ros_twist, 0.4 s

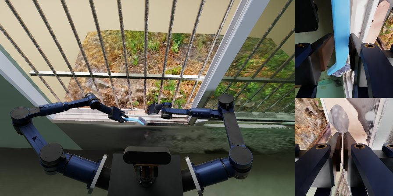R 525 5 23, 31 43 -85, -95 10 -29, 3. L 407 158 108, 16 -49 -86, 98 1 17, 21. Camera -148 7 1216, 56 -1 -83, 2 -100 2

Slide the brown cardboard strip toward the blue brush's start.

right_twist: {linear: {x: 0.001, y: -0.058, z: 0.000}, angular: {x: 0.00, y: 0.00, z: 0.00}}
right_gripper: {position: 0.001}
left_twist: {linear: {x: 0.000, y: 0.000, z: 0.000}, angular: {x: 0.00, y: 0.00, z: 0.00}}
left_gripper: {position: 0.014}
